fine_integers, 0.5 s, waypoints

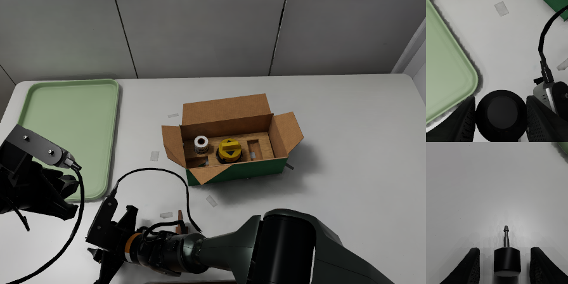R 175 246 13, 23 78 -58, 96 -28 1, 33. L 228 248 209, 49 -29 -82, -51 -86 0, 32. Camera -1 -2 698, 53 -1 -85, -2 -100 0
17538,24600,1327,-19060,-14378,-9964,3340,22768,24838,20945,27601,-7510,8623,3215

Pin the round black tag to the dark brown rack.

17449,24435,1271,-19016,-14254,-10054,3370,22768,24832,20945,27595,-7502,8624,2086
